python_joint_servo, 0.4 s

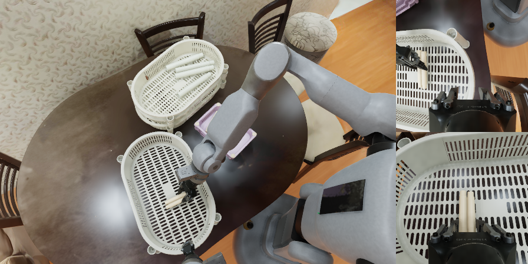R joints 29 79 -101 88 124 -21 15, 499 75 93, 23 38 -90, 71 -69 -11, 33. L joints -60 -22 116 -119 -6 1 52, 383 233 196, 13 -24 -96, -70 67 -26, 42. Camera 368 218 1107, 15 -40 -90, -93 -36 0
right.servo_j([0.507, 1.370, -1.766, 1.534, 2.160, -0.370, 0.257])
right.gripper.move(0.033)
left.servo_j([-1.040, -0.383, 2.025, -2.081, -0.109, 0.016, 0.906])
left.gripper.move(0.042)

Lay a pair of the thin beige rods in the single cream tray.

right.servo_j([0.455, 1.357, -1.732, 1.518, 2.118, -0.379, 0.283])
right.gripper.move(0.046)
left.gripper.move(0.043)
